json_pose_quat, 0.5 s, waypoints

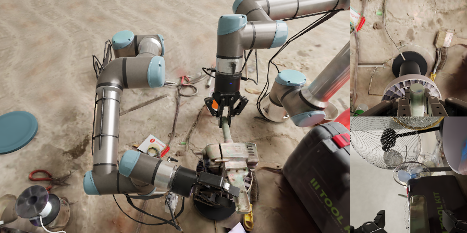R 647 292 308, -3 100 -2, -4 -2 -100, 88. L 414 204 309, 39 17 -91, -41 91 0, 23. Camera 926 230 943, -59 -23 -78, -36 93 0
{"right": {"position": [0.647, 0.292, 0.308], "rotation": [0.698, -0.715, 0.005, 0.024], "gripper": 0.088}, "left": {"position": [0.414, 0.204, 0.309], "rotation": [0.212, -0.202, 0.955, 0.046], "gripper": 0.023}}

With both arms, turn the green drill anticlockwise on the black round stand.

{"right": {"position": [0.651, 0.181, 0.387], "rotation": [0.668, -0.742, 0.053, -0.030], "gripper": 0.087}, "left": {"position": [0.414, 0.205, 0.309], "rotation": [0.211, -0.196, 0.956, 0.045], "gripper": 0.000}}
